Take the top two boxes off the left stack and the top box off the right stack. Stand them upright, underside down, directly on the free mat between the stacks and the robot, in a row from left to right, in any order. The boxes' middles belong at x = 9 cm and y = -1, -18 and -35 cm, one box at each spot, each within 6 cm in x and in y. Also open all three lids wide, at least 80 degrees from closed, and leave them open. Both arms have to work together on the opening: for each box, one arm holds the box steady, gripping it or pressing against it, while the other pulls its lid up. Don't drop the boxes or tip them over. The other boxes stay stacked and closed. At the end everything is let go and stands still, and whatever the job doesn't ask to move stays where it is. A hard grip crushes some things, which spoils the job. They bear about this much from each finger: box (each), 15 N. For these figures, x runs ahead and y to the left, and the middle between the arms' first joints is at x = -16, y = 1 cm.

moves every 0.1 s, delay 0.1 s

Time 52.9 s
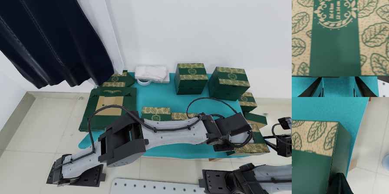C556 R618642290462578549593533519000 L581642291561579507499509400034

R488502497497499502500 L502501499499503499500
R488498499497499502500 L502497501499503499500
R487495500496499502500 L501493502499503499500
R488491501497499503500 L501486503499503499500
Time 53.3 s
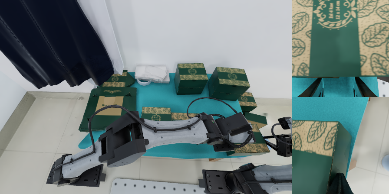C556 R618642290463579549593532519000 L581642291561579506499509400034

R488488503497499503500 L502480505499503498500
R491490503498499503500 L505481504500503496500
R494492502 L507483503500503495500
R494495501498500503500 L506486501500502495500
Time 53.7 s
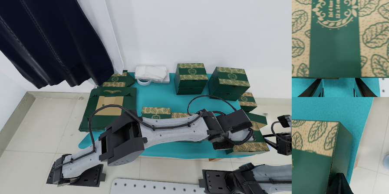C556 R616640291462579548593533519000 L579641292558581506498508400034

R494496501 L507486501500502495500
R494496501 L506486501499502495500
R494496501 L506486500499502495500
R494497501 L506487500500502496500
